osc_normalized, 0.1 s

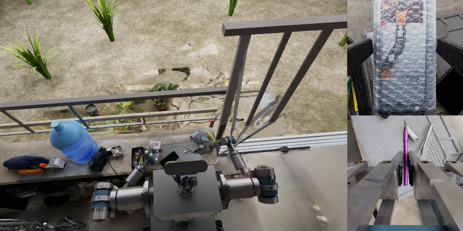R 417 -157 79, 16 48 -87, 95 -32 -1, 6. L 479 193 65, 44 -9 -90, -17 -98 1, 91. Camera -151 49 1602, 53 -3 -85, -8 -100 -2

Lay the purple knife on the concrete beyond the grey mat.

[0.000, -0.001, -0.002, 0.000, 0.000, 0.000, 1.00, 0.005, 0.002, -0.001, 0.000, 0.000, 0.000, -0.08]
